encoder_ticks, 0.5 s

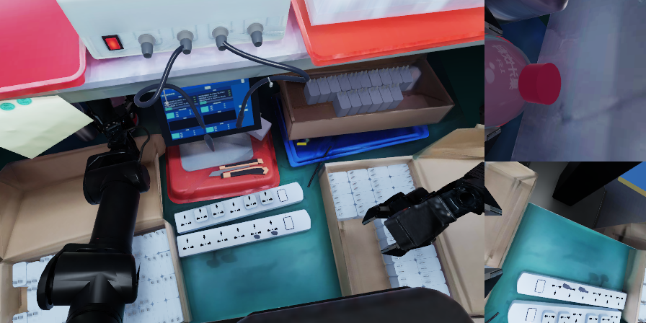R joints -25 -94 51 -146 -17 22 55, 220 -227 268, -14 39 -91, 94 34 0, 55. L joints -37 10 -16 -31 26 -5 17, 683 351 125, 88 32 -36, 34 -94 1, 90. Camera 167 51 918, 35 -5 -94, -14 -99 0
1766,977,2628,389,1857,2295,2671,55,1631,2163,1869,1697,2342,1995,2242,90

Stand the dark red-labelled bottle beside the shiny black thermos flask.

1766,977,2628,389,1857,2295,2671,56,1606,2151,1870,1759,2337,1963,2230,49
